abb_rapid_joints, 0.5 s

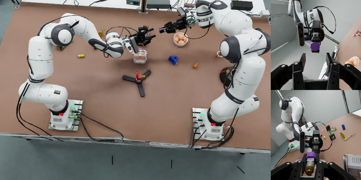R joints 16 27 -2 -104 78 97 -103, 539 -130 279, -25 94 -24, 89 13 -44, 27. L joints -2 50 -40 -105 -129 117 -123, 533 -77 258, 27 -92 27, -38 -36 -85, 50. Camera -302 10 1276, 36 1 -93, 6 -100 1
T_ROB_R: MoveAbsJ [15.6,26.5,-2.3,-104.3,78.1,97.4,-103.3], vmax, fine, tool0;
T_ROB_R: g_MoveTo 26.6;
T_ROB_L: MoveAbsJ [-2.4,49.8,-39.9,-105.1,-129.3,116.7,-122.5], vmax, fine, tool0;
T_ROB_L: g_MoveTo 50.0;

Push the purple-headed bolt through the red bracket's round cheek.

T_ROB_R: g_MoveTo 0.1;
T_ROB_L: MoveAbsJ [-2.6,47.5,-39.9,-106.4,-129.8,118.1,-122.6], vmax, fine, tool0;
T_ROB_L: g_MoveTo 49.7;
